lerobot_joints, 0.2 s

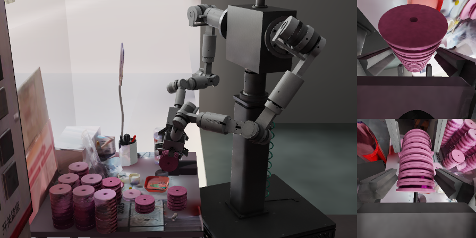R joints 93 -95 -96 -95 26 60 -53, 337 -76 196, 38 55 -74, 91 -37 19, 74. L joints 55 90 -46 -67 -61 56 -111, 363 -20 188, -12 -69 -72, 91 -36 20, 74. Camera 949 1670 1020, -33 -88 -34, -94 35 0
{"right_j1.pos": 93.3, "right_j2.pos": -95.3, "right_j3.pos": -96.3, "right_j4.pos": -94.8, "right_j5.pos": 26.2, "right_j6.pos": 59.5, "right_j7.pos": -52.7, "right_grip.pos": 100, "left_j1.pos": 54.5, "left_j2.pos": 90.4, "left_j3.pos": -45.6, "left_j4.pos": -67.4, "left_j5.pos": -61.4, "left_j6.pos": 55.7, "left_j7.pos": -111.2, "left_grip.pos": 100}

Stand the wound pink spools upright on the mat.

{"right_j1.pos": 95.1, "right_j2.pos": -95.7, "right_j3.pos": -97.8, "right_j4.pos": -93.3, "right_j5.pos": 25.0, "right_j6.pos": 58.9, "right_j7.pos": -50.8, "right_grip.pos": 89, "left_j1.pos": 54.7, "left_j2.pos": 89.0, "left_j3.pos": -46.4, "left_j4.pos": -67.5, "left_j5.pos": -63.0, "left_j6.pos": 56.3, "left_j7.pos": -109.3, "left_grip.pos": 93}
